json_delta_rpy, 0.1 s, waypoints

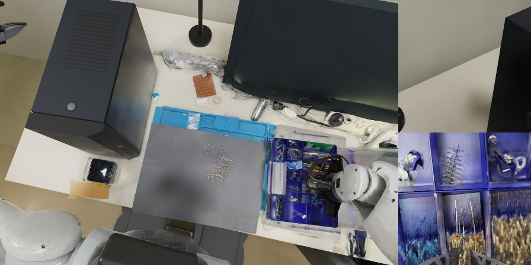R 270 -377 128, 0 1 -100, 100 5 0, 7. L 456 498 370, 71 -41 -57, -51 -86 -1, 80. Camera 160 -43 910, 23 6 -97, 24 -97 0

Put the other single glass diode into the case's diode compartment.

{"right": {"position": {"x": 0.1, "y": -0.3, "z": 32.5}, "rotation": {"roll": -0.1, "pitch": 0.0, "yaw": 0.3}, "grip": 0.13}}
